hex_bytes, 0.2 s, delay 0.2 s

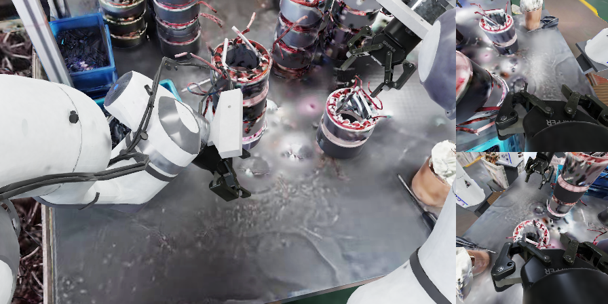R 314 706 622, -57 72 -40, -59 -3 81, 88. L 73 772 420, 65 76 -2, -2 -1 -100, 88. Camera 884, 4 85 52, 100 -4 0

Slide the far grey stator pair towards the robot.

7BC7DD7F68077FE7F501383C80E89C7ED82880F001
